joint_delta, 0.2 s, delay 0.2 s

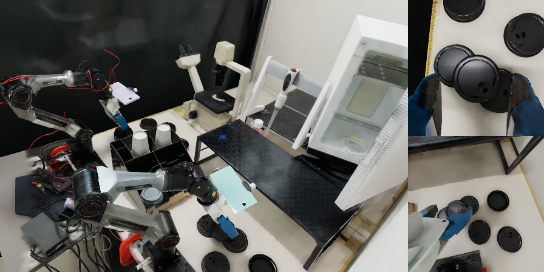R joints -19 44 -25 3 43 133, 210 -344 76, 55 -17 -82, -28 -96 1, 96. L joints 5 46 -32 -2 54 138, 190 302 69, 41 4 -91, 9 -100 -1, 97. Camera -299 -654 847, 59 54 -60, 74 -67 12

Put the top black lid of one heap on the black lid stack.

R502503501498506503499 L500502497497502498498
